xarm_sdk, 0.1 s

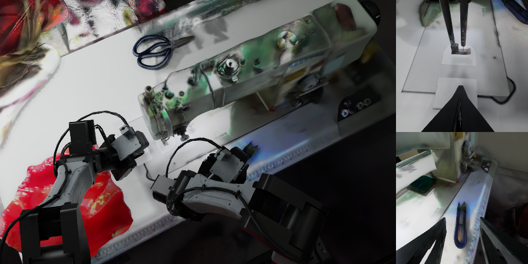R 254 -219 96, 39 -79 -47, -89 -45 1, 54. L 405 -20 14, 7 -71 -70, -99 -10 0, 0. Camera 35 -14 1053, 32 -15 -93, -43 -90 0
right.set_servo_cartesian([254.0, -219.1, 95.8, 178.4, -61.7, -61.8])
right.set_gripper_position(465)
left.set_servo_cartesian([404.5, -20.2, 14.4, 179.8, -45.8, -84.0])
left.set_gripper_position(0)

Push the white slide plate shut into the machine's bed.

right.set_servo_cartesian([253.9, -219.2, 95.9, 178.2, -61.7, -61.6])
right.set_gripper_position(471)
left.set_servo_cartesian([409.0, -24.1, -2.3, 178.2, -44.3, -81.8])
